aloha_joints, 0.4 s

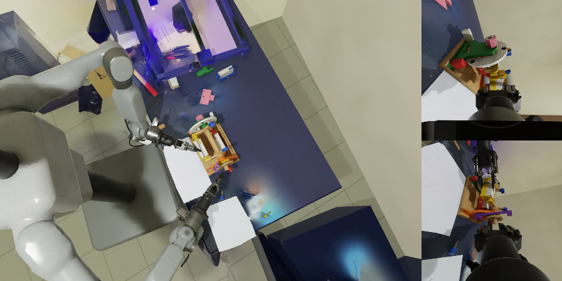R joints -9 24 -70 92 -15 4 30, 562 -181 145, 78 60 -21, 25 1 97, 26. L joints -21 -77 128 -93 148 -31 70, 508 -41 127, 78 -61 -13, 3 -17 98, 47. Camera 461 -308 1344, 9 23 -97, 93 -36 0
[-0.371, -1.345, 2.226, -1.629, 2.591, -0.535, 1.217, 0.52, -0.162, 0.411, -1.229, 1.614, -0.265, 0.062, 0.518, 0.30]

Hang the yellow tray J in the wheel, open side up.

[-0.371, -1.343, 2.224, -1.629, 2.593, -0.533, 1.218, 0.01, -0.162, 0.411, -1.229, 1.614, -0.265, 0.062, 0.518, 0.29]
